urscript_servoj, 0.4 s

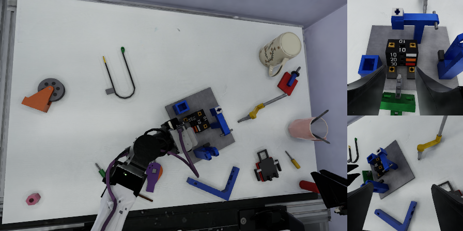R joints -33 33 53 -51 -40 12, 198 -297 267, 91 19 -38, -3 -86 -50, 82. L joints -29 94 38 42 36 7, 326 19 119, 41 -89 -19, -91 -42 1, 41. Camera 297 199 700, 12 -23 -97, -2 -97 23
servoj([-0.5744, 0.5686, 0.9306, -0.8826, -0.7033, 0.2180]) # right
rq_move(0) # right
servoj([-0.4976, 1.6398, 0.6653, 0.7311, 0.6328, 0.1255]) # left
rq_move(129) # left

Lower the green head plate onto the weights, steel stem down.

servoj([-0.4795, 1.6091, 0.6657, 0.6942, 0.6580, 0.1421]) # left
rq_move(126) # left
